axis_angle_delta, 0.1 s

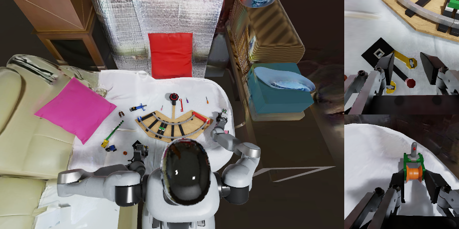R 651 -422 27, 82 -39 -43, -45 -89 -4, 30. L 347 248 96, 73 0 -69, 1 -100 1, 44. Camera -80 34 1396, 47 -1 -88, -2 -100 -1

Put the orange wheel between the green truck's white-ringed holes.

right gripper: 0.0
left position: -1.0 2.6 -0.6; rotation: -0.09 -0.11 0.99 10.1; gripper: 4.4
